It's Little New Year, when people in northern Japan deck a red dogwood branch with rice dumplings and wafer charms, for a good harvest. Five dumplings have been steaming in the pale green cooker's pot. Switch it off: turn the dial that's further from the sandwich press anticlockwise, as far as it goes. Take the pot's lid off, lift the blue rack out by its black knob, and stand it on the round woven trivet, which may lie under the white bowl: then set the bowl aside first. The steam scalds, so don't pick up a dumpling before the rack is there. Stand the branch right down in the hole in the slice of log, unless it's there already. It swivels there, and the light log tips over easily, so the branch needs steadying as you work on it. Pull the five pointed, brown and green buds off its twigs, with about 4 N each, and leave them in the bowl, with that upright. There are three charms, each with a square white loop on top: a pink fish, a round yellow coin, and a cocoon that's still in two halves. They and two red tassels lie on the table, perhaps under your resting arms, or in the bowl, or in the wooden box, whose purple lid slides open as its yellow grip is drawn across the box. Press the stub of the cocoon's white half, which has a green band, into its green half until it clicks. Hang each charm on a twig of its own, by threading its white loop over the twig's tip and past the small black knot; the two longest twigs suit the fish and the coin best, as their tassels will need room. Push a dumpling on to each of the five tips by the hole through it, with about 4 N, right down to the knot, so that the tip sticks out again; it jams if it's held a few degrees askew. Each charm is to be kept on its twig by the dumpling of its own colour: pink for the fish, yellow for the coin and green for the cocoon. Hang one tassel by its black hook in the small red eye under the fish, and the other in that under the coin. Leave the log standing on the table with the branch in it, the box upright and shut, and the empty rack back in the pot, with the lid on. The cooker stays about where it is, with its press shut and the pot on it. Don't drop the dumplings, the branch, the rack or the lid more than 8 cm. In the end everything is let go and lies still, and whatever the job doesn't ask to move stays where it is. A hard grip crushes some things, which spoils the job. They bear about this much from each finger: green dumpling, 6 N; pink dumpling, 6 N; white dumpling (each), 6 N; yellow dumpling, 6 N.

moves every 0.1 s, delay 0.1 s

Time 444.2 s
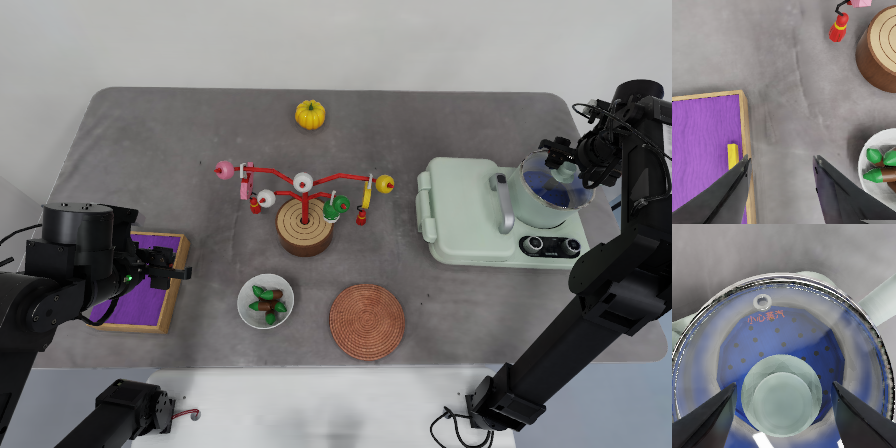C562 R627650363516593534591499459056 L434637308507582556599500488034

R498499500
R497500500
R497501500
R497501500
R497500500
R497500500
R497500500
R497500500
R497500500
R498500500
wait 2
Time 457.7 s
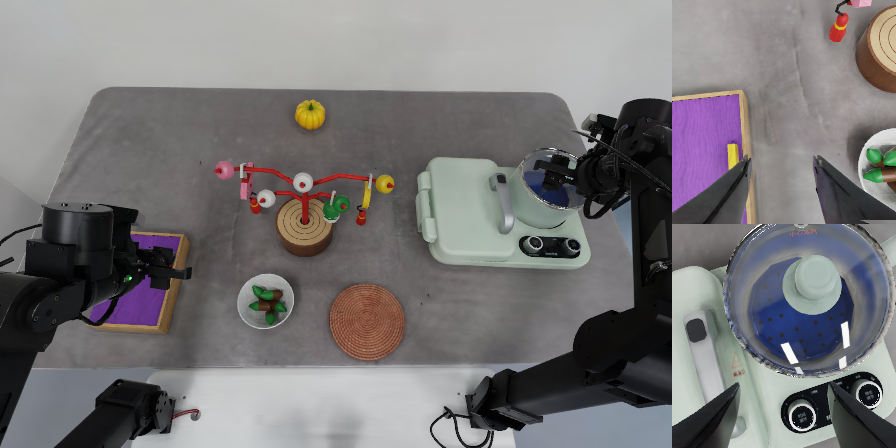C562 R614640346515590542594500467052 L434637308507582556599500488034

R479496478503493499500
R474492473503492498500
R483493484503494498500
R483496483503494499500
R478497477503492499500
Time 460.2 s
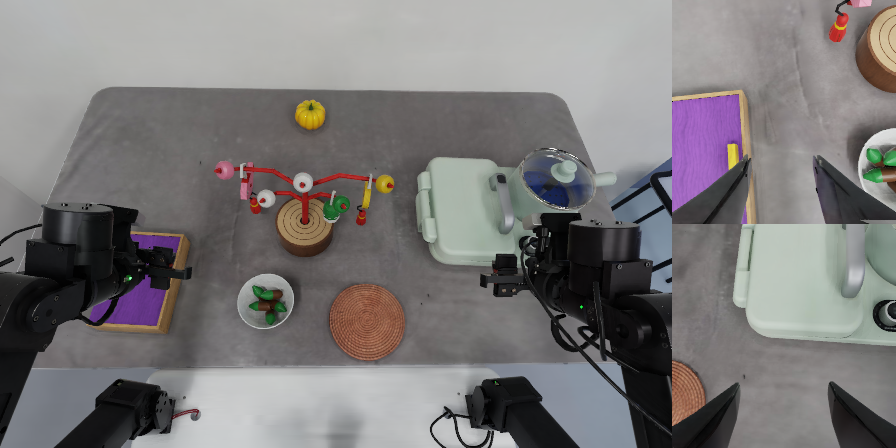C562 R575633304498583556600500503052 L434637308507582556599500488034

R499499495
R501499497
hold
hold
hold
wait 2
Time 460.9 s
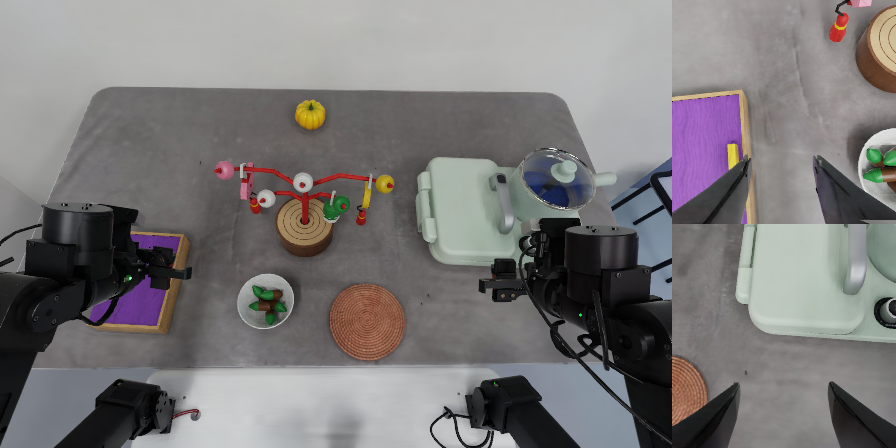C562 R575632302498583556600500504052 L434637308507582556599500488034

hold
hold
hold
hold
hold
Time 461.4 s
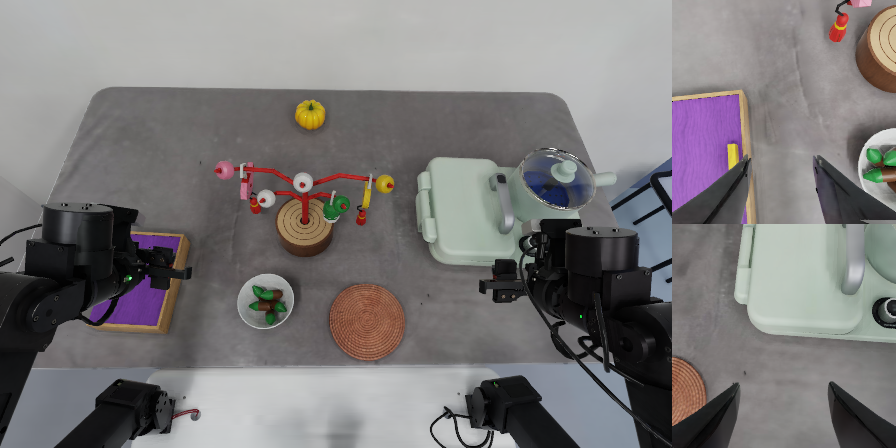C562 R575632302499582557600499503052 L434637308507582556599500488034

hold
hold
hold
hold
hold
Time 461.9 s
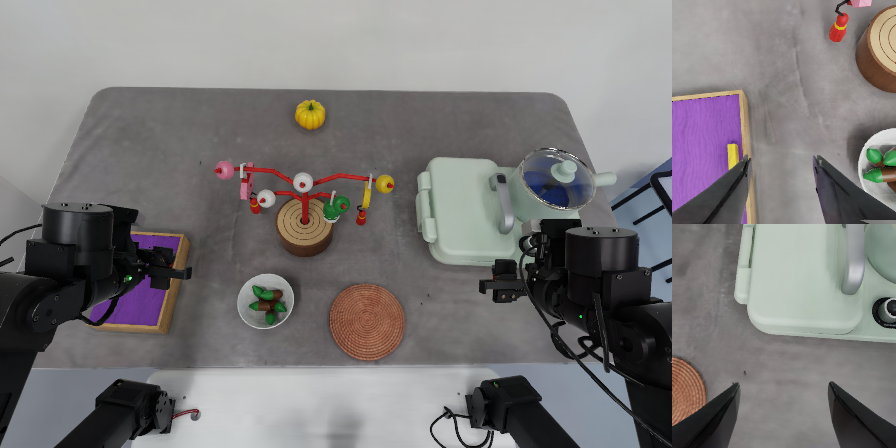C562 R575632302499582557600499503052 L434637308507582556599500488034

hold
hold
hold
hold
hold
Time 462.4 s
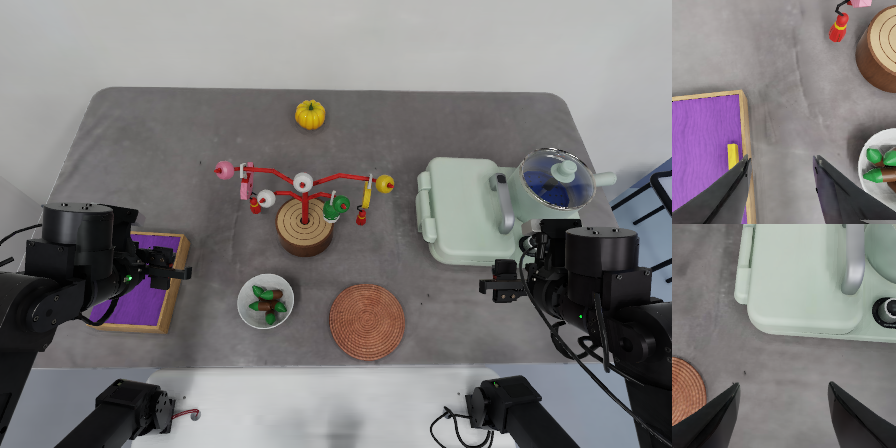C562 R575632302499582557600499503052 L434637308507582556599500488034

done
